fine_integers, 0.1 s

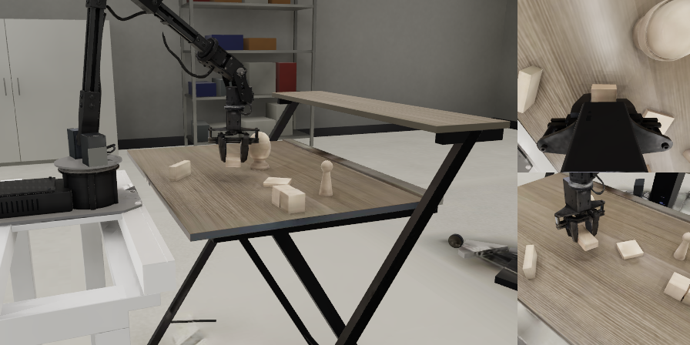R 273 81 46, -2 -1 -100, 95 -30 -2, 28. Camera -20 -852 252, 34 91 -24, 94 -35 0
27317,8088,4648,-25294,-18567,430,2827

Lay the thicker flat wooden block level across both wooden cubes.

28109,896,7294,-24532,-19712,211,0
